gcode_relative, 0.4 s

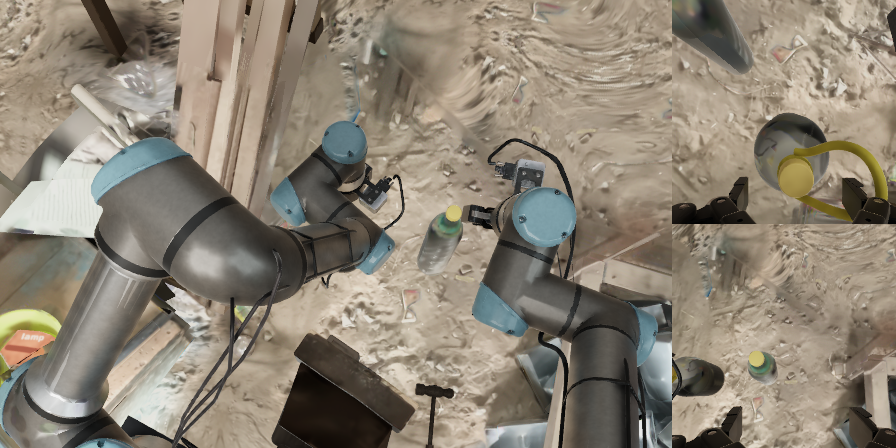R 638 -80 565, 30 7 -95, 26 -97 1, 87. L 634 214 309, 0 -1 -100, -97 23 0, 79. Camera 156 -6 1675, 30 15 -94, 45 -89 0

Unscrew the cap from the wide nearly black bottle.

T1 G91 G1 X0.0 Y0.0 Z0.0 A0.0 B0.0 C0.0 S87.6
T2 G91 G1 X0.0 Y0.3 Z-1.8 A0.1 B-0.1 C-1.8 S46.0
